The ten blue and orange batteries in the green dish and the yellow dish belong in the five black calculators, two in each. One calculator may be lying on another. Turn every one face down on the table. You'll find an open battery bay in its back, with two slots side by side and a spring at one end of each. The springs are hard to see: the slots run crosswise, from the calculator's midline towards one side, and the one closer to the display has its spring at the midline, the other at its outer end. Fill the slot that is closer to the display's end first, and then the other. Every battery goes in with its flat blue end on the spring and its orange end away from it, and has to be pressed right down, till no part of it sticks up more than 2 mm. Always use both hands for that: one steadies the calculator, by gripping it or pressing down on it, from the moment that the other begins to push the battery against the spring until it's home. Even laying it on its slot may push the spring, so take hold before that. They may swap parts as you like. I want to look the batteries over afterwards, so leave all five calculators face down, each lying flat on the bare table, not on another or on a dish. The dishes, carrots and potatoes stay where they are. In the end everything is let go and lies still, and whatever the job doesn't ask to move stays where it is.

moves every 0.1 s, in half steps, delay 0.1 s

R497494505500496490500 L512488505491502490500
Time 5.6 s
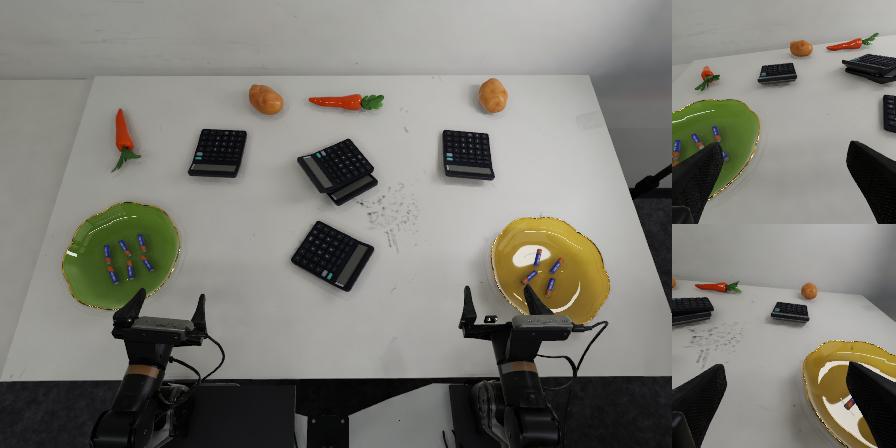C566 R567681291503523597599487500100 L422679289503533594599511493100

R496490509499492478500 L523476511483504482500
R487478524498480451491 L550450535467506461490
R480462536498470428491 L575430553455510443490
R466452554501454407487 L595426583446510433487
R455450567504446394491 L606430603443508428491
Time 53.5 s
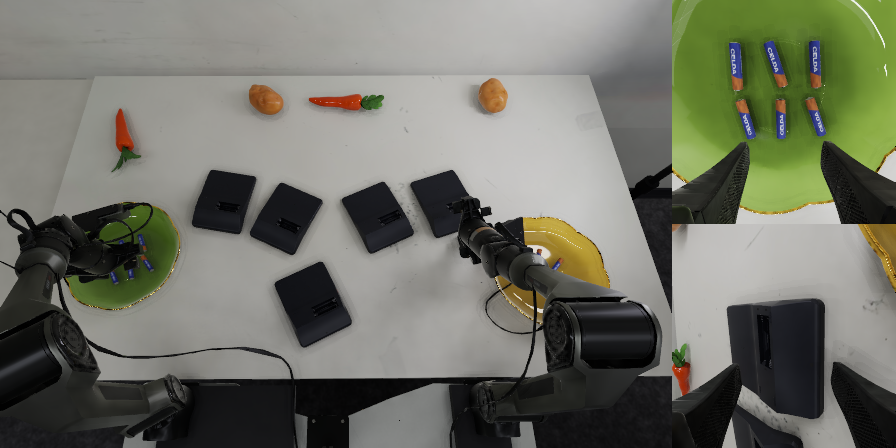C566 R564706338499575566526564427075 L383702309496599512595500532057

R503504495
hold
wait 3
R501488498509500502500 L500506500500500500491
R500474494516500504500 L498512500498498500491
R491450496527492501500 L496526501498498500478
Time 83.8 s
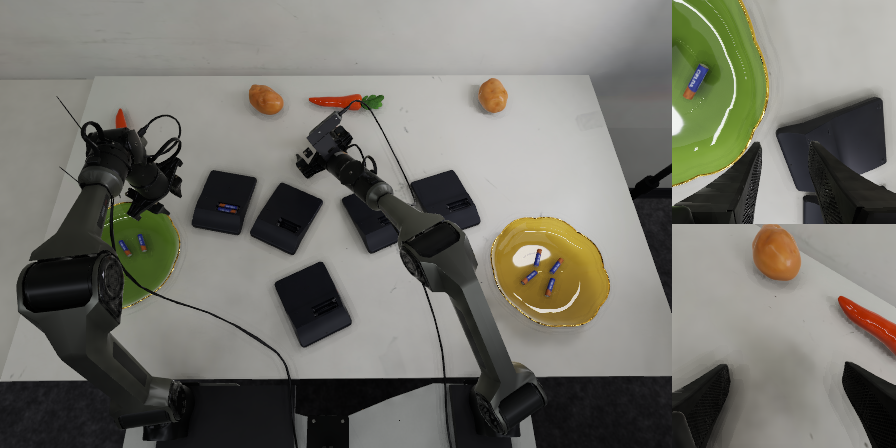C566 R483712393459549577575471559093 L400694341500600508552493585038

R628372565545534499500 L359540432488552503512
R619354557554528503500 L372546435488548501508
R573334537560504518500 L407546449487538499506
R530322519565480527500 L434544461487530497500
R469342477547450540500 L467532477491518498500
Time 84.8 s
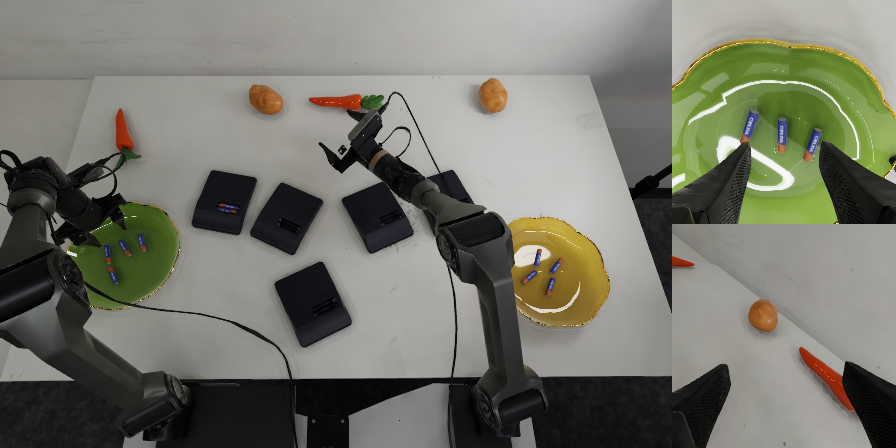C566 R490698384425517564557468575093 L372702327502600500577499563054

R474508379450442506500 L498510499
R489512389451452500500 L500508498
R499496422463466499500 L500506498
R506480449473478501500 L500504498
R506460482488492503500
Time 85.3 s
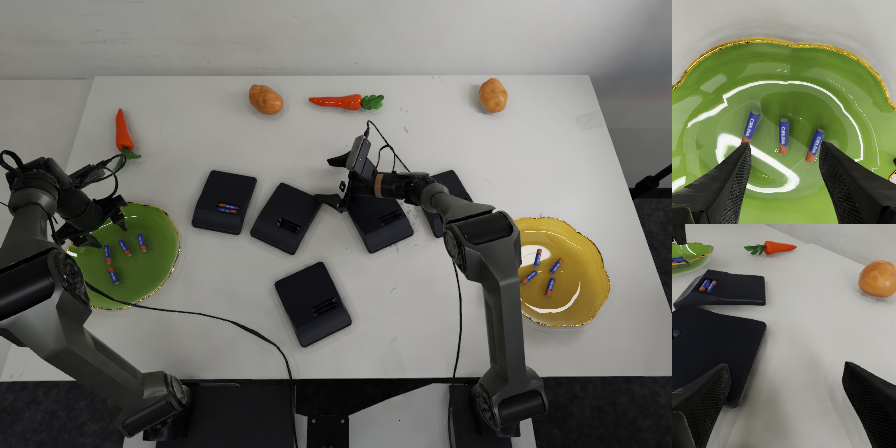C566 R486710361410535528528496596093 L372703327502600499578499562054

R505450503498500507500
R504442516502504508500
R503438520504504509500
R503438520506504509500
R503436520506504509500
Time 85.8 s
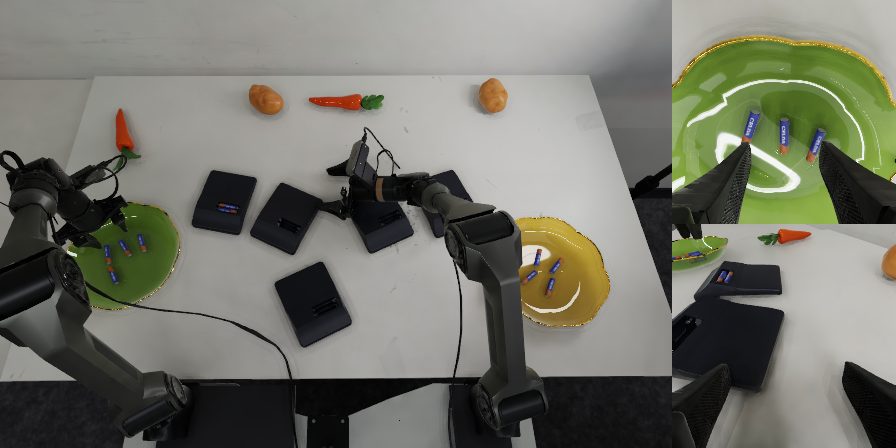C566 R487711357410537522524502597093 L372703327502600499578499562054

R503444520506504509500
R502458516506504507500
R500478508
R499492504
hold
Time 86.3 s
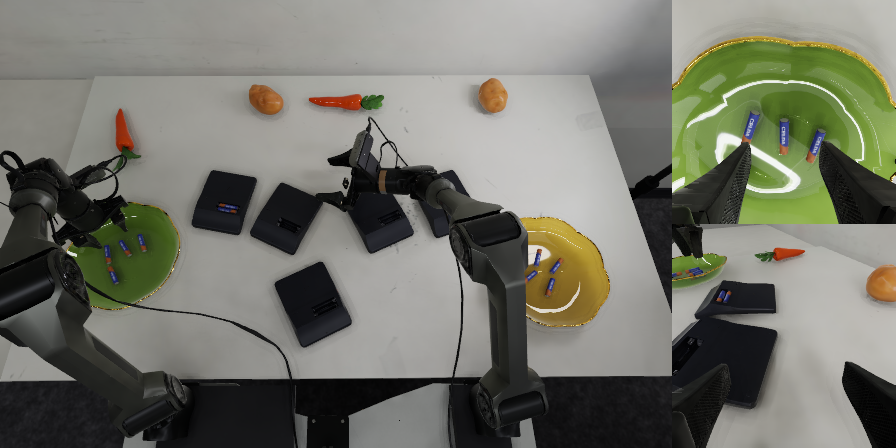C566 R487704360409533525526500596093 L372703327502600499578499562054

hold
hold
R496508501 L500506500500500502494
R492514502 L500512500502500501494
R483528504 L500524500505502503479
R475544506 L500534500505502505482
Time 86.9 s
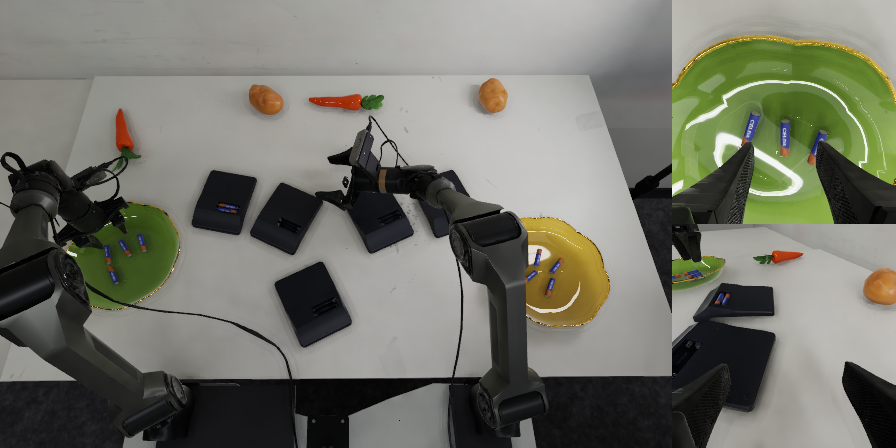C566 R487703361409532526527499596093 L372705327501600499578500562045

R472556505 L500540500505502505483
R474560502497498497500 L499542502505502505491
R482554502 L501540504505502503495
R490548500 L501538504
R496544499 L501526504
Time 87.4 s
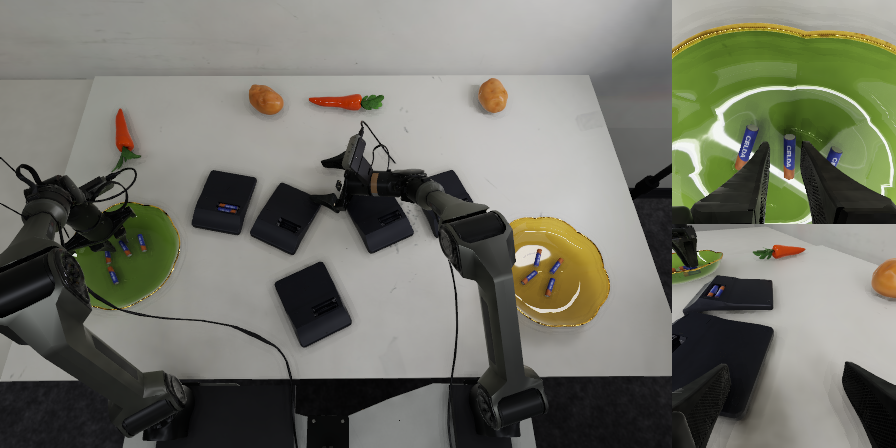C566 R483710362408532524526500597093 L371713326499600502579500562023

R500540498 L501518504
R500536498 L503508503
R500532498 L503506503
R499532494 L503506503500500500491
R499530494 L503506503500500500491
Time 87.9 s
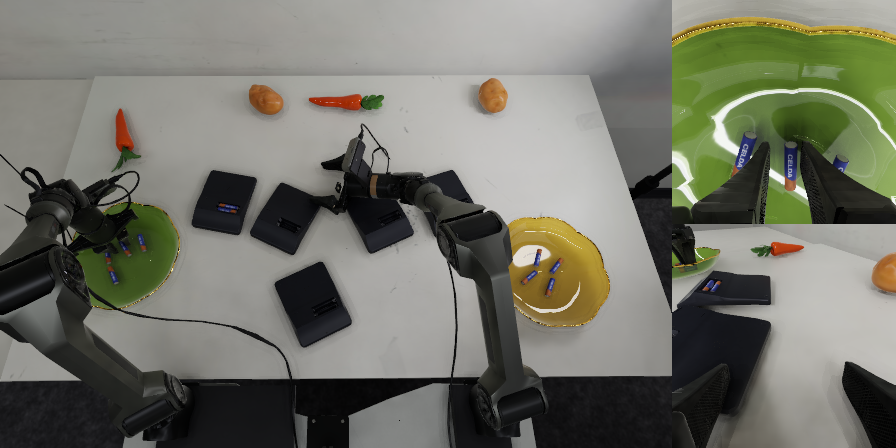C566 R483712362408531525526500596093 L371715326498600502579500561021

R498530492 L503506503500500498495
R500532492497498495500 L505506503
R500532492497498495500 L505506503
R500528494 L505506503
R500528494 L505506503500500498485
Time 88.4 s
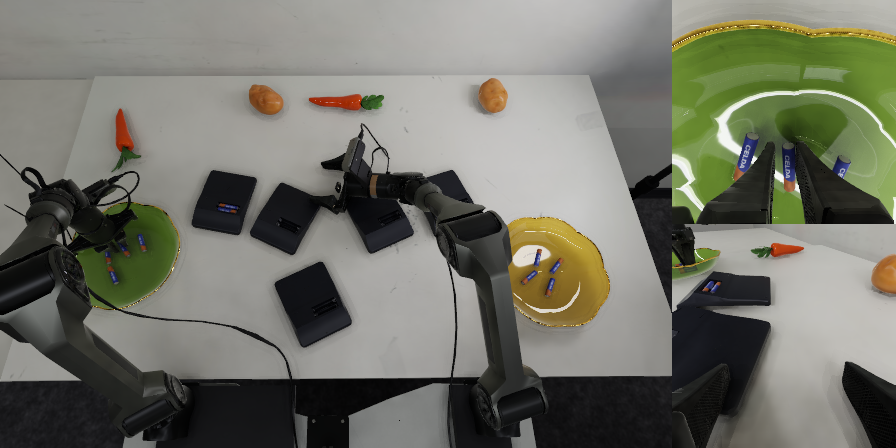C566 R483712362408530525526499597093 L371715326498600502579500561015

R500526494 L503504503500500498485
R502526493 L505506503500500498491
R502526493497500495500 L504504501500500498491
R502526493497500495500 L504504501500500498491
R503524495 L504504501
R503524495 L504504501
R502524493 L504504501
R502524493 L504506501
R502524493 L504504501
R502524493 L505504503
R502524493 L504504501
R502524493 L504504501
R502524493 L505494503
R502524493 L505484503
R502524493 L514460505500498500492
R502524493 L522436507500498502492
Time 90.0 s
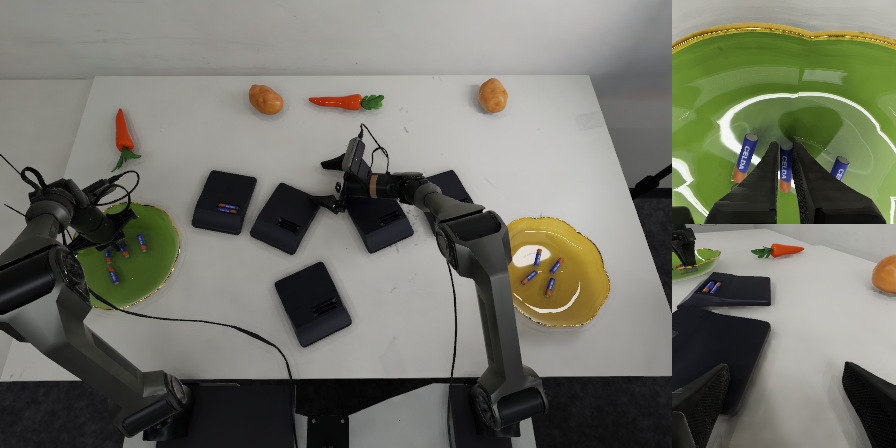C566 R483712362408530525526500597093 L371714326498600503579500561009

R502524493 L550416512502496508492
R502524493 L573402519504492516492
R503524495 L605410523507488521492
R503524495 L624424525508486525492
R503524495 L639440521510484524492
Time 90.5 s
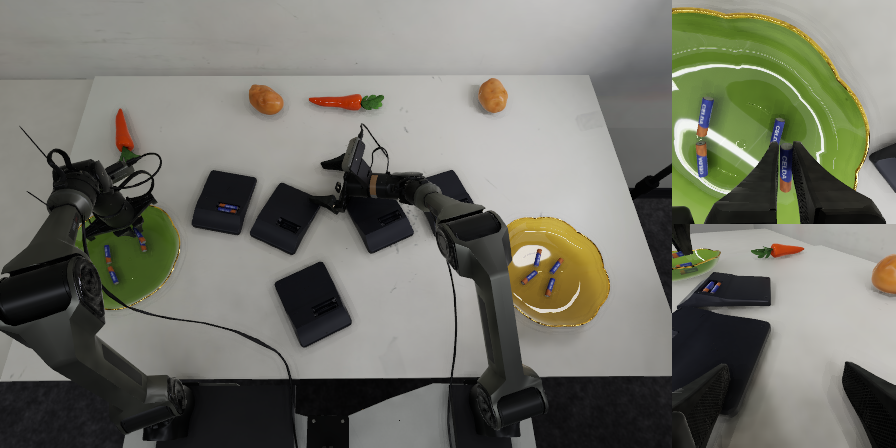C566 R483712362408530525526500597093 L387702332492600505578504562009

R502524493 L644452515512484524492
R502524493 L643460512516482523492
R502524493 L641462512520482522492
R502524493 L641468512525480518492
R502524493 L642470516531478517492
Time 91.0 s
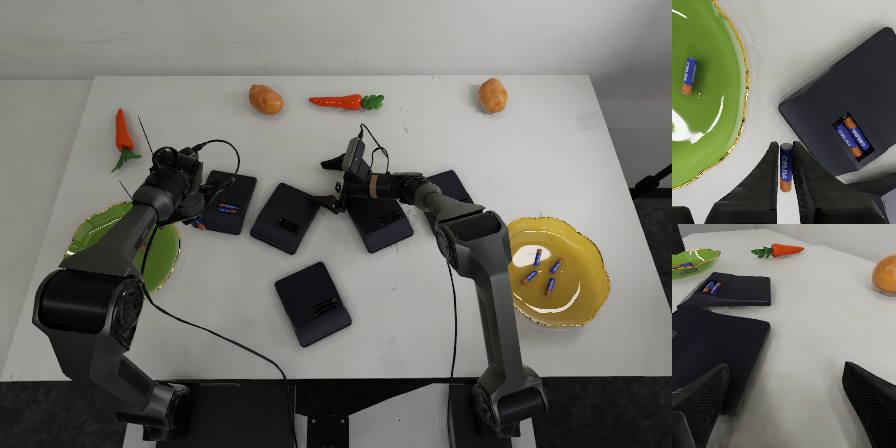C566 R483712362408530525526500597093 L423696336476596514572508569009

R502524493 L642480522536476512492
R502524493 L642488524537474509492
R502524493 L629500521537474507492
R502524493 L616506518534474506492
R502524493 L583510510526480504492
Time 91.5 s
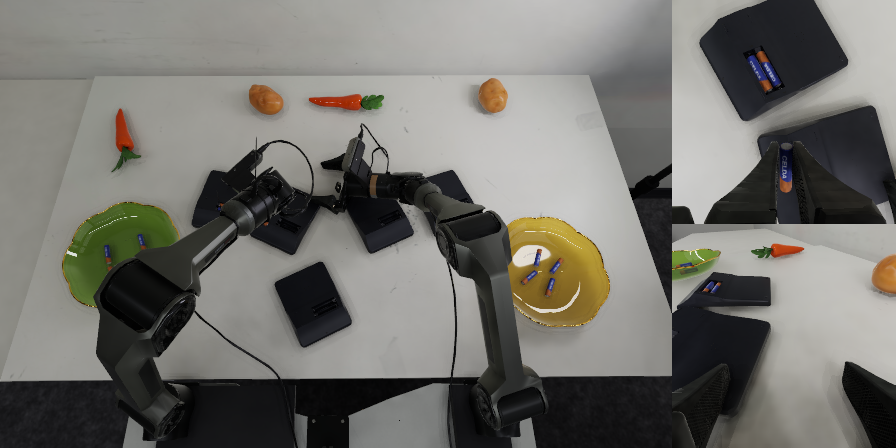C566 R483712362408530525526500597093 L451698339469591529564498577009

R502524493 L557512504519484503492
R502524493 L527502501513488503492
R502524493 L511494501511490503492
R502524493 L499484504509494502492
R502524493 L496478507507496502492
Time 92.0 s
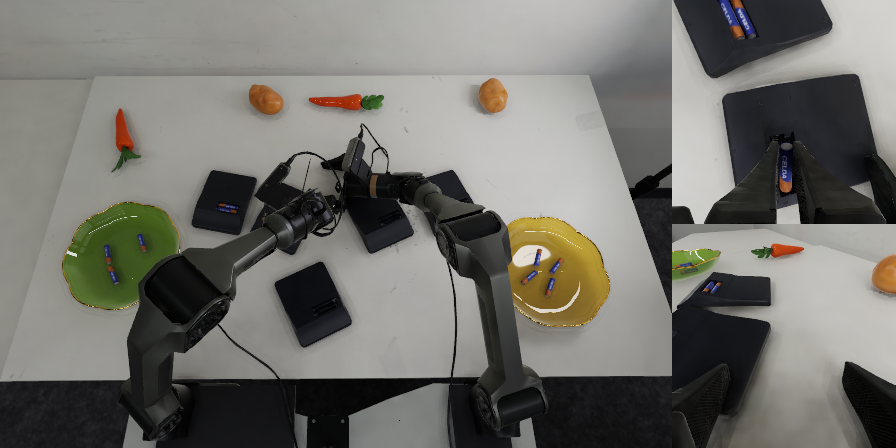C566 R483712362408530525526500597093 L463704338465588534558492581009

R503524495 L492478508507496502492
R503524495 L492478508507496502492
R502524493 L492476508507496502492
R502524493 L492476508505498503492
R502524493 L491478506
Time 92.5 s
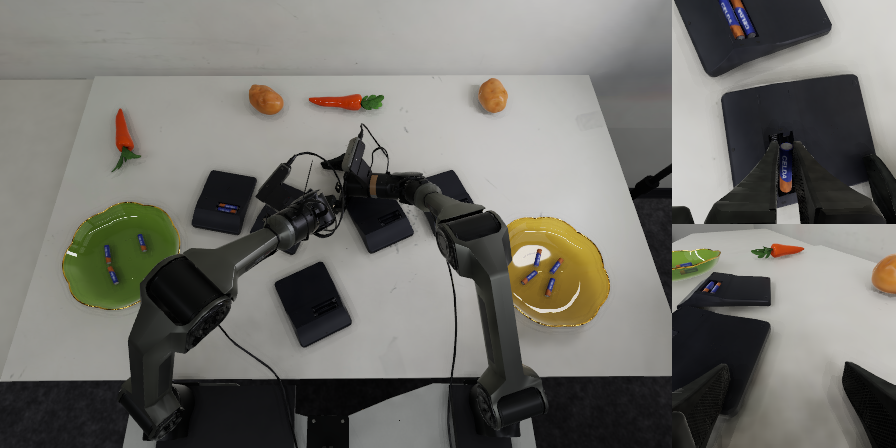C566 R483712362408530525526500597093 L462704338465587534558492581009

R502524493 L495482503
R502524493 L497488503
R502524493 L497492503
R503524495 L499496502
R502524493
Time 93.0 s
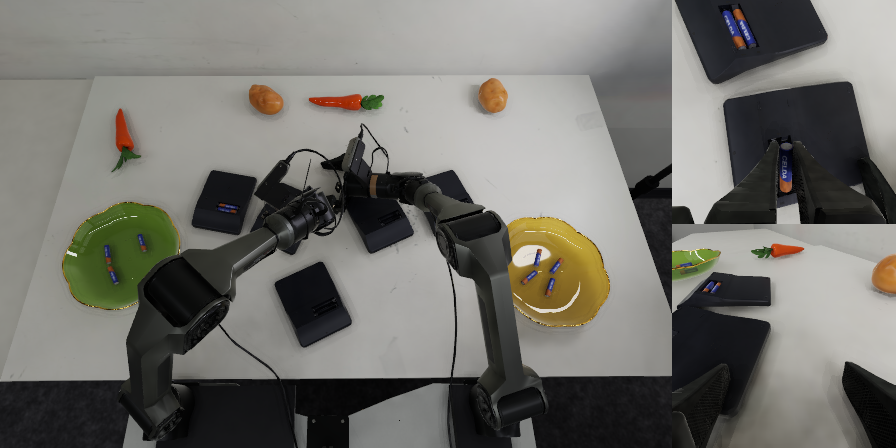C566 R483712362408530525526500597093 L462702338464586535558491581009

R502524493
R502524493
R502524493
R502524493 L500504498
R502524493 L499508496498498500492
R502524493 L498514492
R503524495 L498520490497496503492
R502524493 L497528488497496503492
R502524493 L495536489497498503492
R502524493 L497534488
R502524493 L500530490
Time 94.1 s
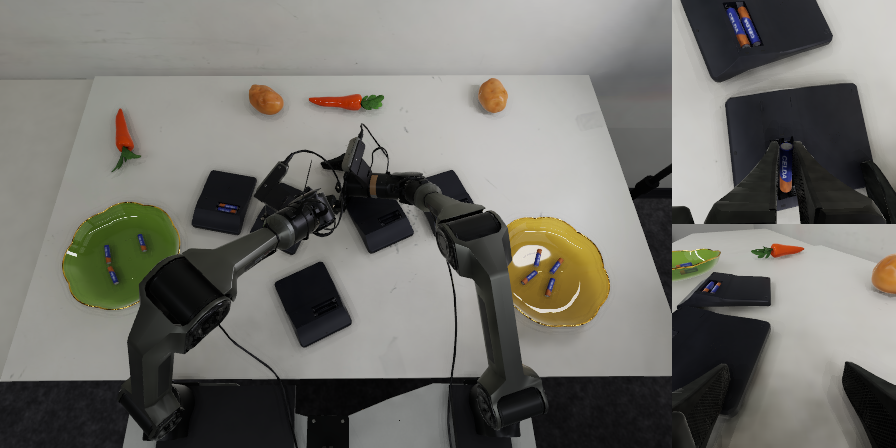C566 R483712362408530525526500597093 L461703338463586534556491583009

R502524493 L508524490
R502524493 L516520488
R502524493 L519520487
R502524493 L521518486
R502524493 L516516488
